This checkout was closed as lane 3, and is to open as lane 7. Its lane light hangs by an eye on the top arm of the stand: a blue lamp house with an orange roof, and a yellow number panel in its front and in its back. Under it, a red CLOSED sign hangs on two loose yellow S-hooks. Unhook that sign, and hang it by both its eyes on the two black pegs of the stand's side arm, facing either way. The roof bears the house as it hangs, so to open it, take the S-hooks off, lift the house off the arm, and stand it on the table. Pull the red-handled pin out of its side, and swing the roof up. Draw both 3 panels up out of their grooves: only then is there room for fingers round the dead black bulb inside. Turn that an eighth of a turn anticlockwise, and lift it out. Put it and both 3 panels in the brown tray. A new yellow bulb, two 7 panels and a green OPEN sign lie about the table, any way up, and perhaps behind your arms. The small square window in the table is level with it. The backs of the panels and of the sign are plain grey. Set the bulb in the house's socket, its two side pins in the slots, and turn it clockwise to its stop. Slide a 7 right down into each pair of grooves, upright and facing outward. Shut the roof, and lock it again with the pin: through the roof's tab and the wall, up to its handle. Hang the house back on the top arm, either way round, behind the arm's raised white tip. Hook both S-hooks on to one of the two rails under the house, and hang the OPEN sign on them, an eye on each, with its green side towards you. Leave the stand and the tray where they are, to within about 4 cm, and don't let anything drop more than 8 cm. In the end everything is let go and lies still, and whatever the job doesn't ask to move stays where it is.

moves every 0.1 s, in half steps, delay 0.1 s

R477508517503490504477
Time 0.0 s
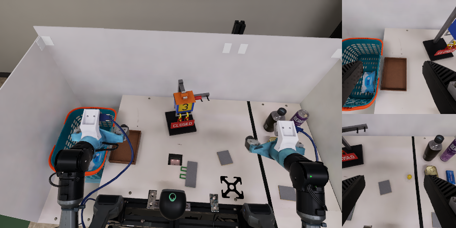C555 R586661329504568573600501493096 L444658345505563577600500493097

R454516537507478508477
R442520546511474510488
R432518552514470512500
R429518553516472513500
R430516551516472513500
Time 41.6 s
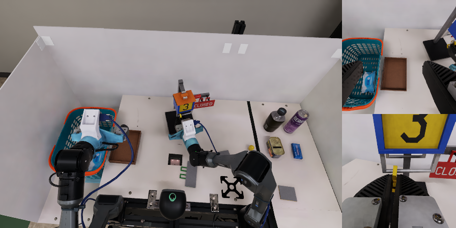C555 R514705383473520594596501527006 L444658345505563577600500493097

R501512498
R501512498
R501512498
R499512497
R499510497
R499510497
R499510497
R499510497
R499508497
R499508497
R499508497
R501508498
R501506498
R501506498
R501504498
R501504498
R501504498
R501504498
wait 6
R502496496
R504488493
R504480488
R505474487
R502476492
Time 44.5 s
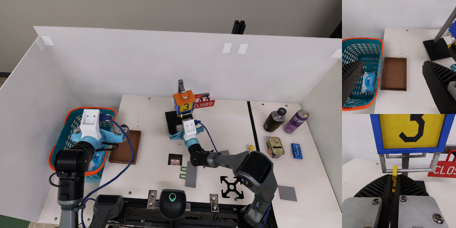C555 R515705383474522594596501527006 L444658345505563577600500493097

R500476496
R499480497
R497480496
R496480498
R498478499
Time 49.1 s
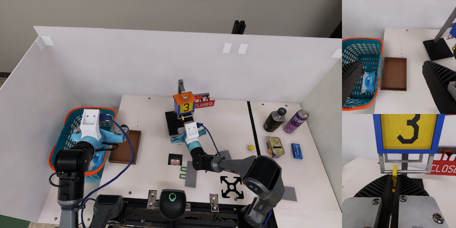C555 R516702377474522594596501527006 L444658345505563577600500493097

R496498512
R496496516
R492494519
R493492521
R496492525
R497490523
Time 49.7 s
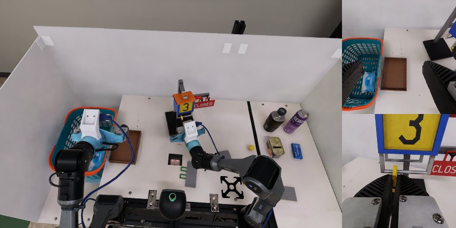C555 R515703378473523593596501528006 L444658345505563577600500493097

R500490518
R501490516
R501488514
R501488514
R501488512
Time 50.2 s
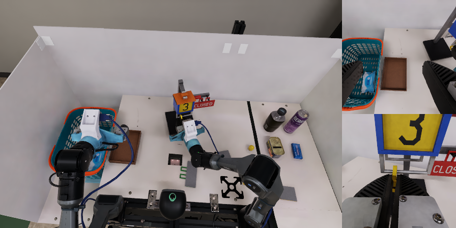C555 R514703380473524593596501528006 L444658345505563577600500493097

R502490510
R501490507
R500490504
R498490504
R499492502
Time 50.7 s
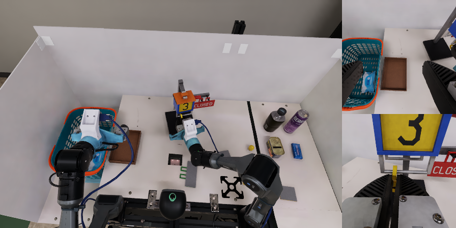C555 R514703381473524593596502527006 L444658345505563577600500493097

R501494503
R502496501
R502496501
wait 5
R501504503
R500510504
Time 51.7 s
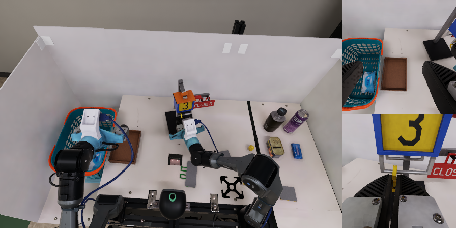C555 R514702381473523593596501527006 L444658345505563577600500493097

R500512504
R497518505
R497522505
R497524505
R499520502
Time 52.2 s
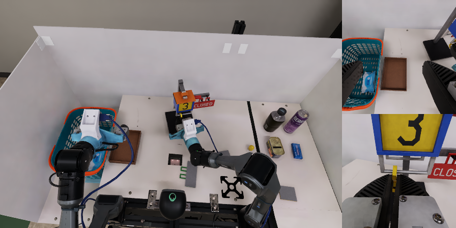C555 R514703382473522594596501527006 L444658345505563577600500493097

R498516499
R498514499
R498514499
R499514497
R499514497
R499512497
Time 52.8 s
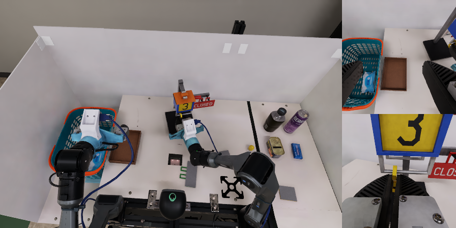C555 R514704383473521594596502527006 L444658345505563577600500493097

R499512497
R499512497
R499510497
R499510497
R499510497
R499508497
R499508497
R499508497
R499508497
R499506497
R499506497
R499506497
R499506497
R499504497
R498504499
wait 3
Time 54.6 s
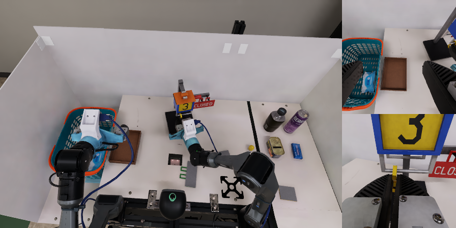C555 R514705383473522594596502527006 L444658345505563577600500493097

R500502500498500499514
R500502500498500499512
R500502500498500499508
hold
hold
R502496501
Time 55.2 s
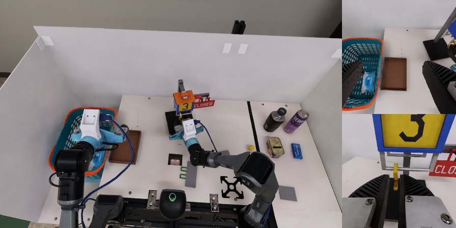C555 R514705382473523593596501527016 L444658345505563577600500493097

R500496500
hold
R499502502
R499508502
R498512504
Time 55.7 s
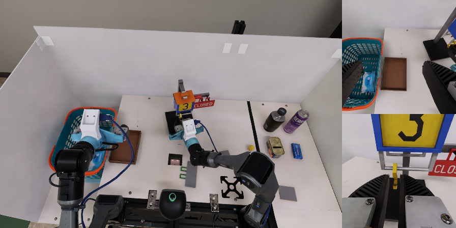C555 R514706383474524594596501527016 L444658345505563577600500493097

R498514504
R498508504
hold
R501496503
R501494503
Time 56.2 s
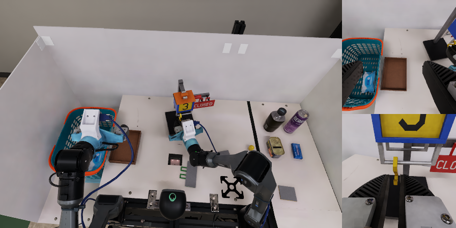C555 R514708383474525593596502527016 L444658345505563577600500493097

R501496503
hold
hold
hold
hold
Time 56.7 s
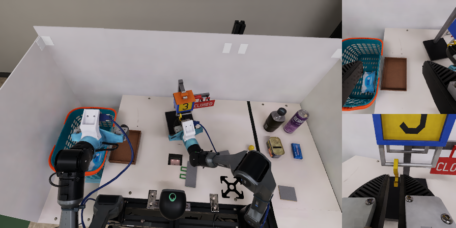C555 R514708383473523594596501527016 L444658345505563577600500493097

R502502505
R502502510
R501500507
R499498506
R496496503502498501483
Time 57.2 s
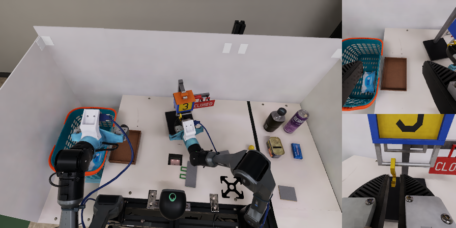C555 R514708384474523594596501527016 L444658345505563577600500493097

R496498503502498501483
R496498503500498500495
R497498501500500500495
R497498501500500500495
hold
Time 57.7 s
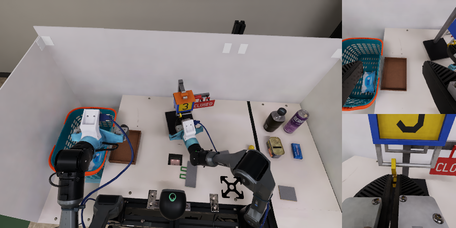C555 R514708384473523594596501527006 L444658345505563577600500493097

hold
hold
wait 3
R500494496
R502486492
R503478490
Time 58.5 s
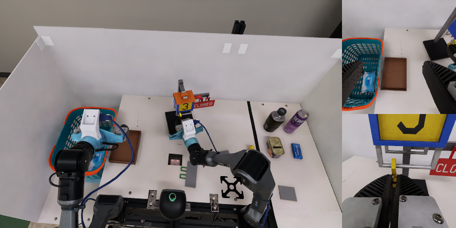C555 R514708384473523594596500527006 L444658345505563577600500493097

R504470488
R503478490
R500486491
R499492493
R498492495
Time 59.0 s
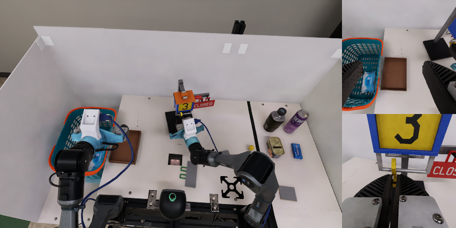C555 R515705384474523594596501527006 L444658345505563577600500493097

R500492496
R500492496
R500494496
R499496497
hold
hold
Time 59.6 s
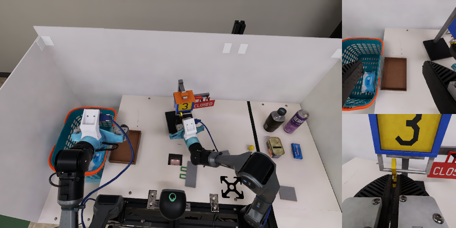C555 R515704383473523594596501527006 L444658345505563577600500493097

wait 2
R504498493
R503498486
R504496484
R506496485
R507496486
R506498485
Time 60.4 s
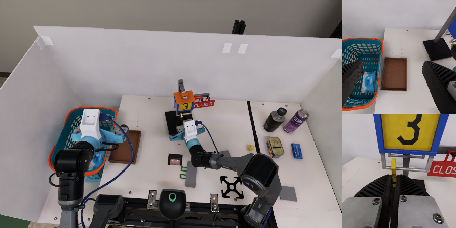C555 R515704380473523593596501528006 L444658345505563577600500493097

R506498489
R505500496
hold
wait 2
R508498484499500502495
R516496465
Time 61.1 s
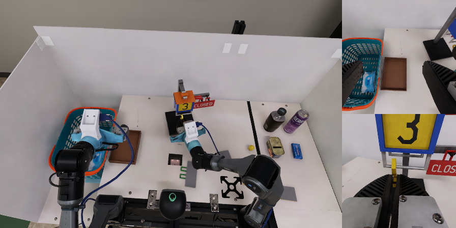C555 R515703378473523593596501528006 L444658345505563577600500493097

R539486464491494509495
R560478473483488516495
R549484485484488514495
R553498481482490509495
R561510474480490503495
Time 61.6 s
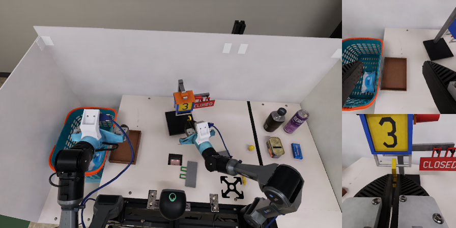C555 R524699372467526591594510531006 L444658345505563577600500493097

R574514467477492501495
R552514475481494501495
R551520472483498498495
R560526468482500495495
R573532464479502493495
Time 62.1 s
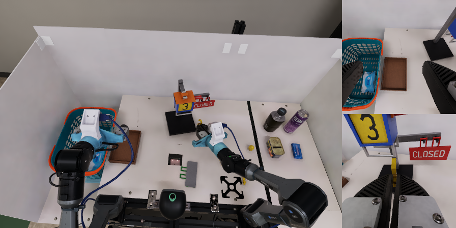C555 R537699366463536586593516533006 L444658345505563577600500493097

R551526472482502495495
R552530475481506492495
R563534474479508489495
R565534475479510489495
R570538474474512489495
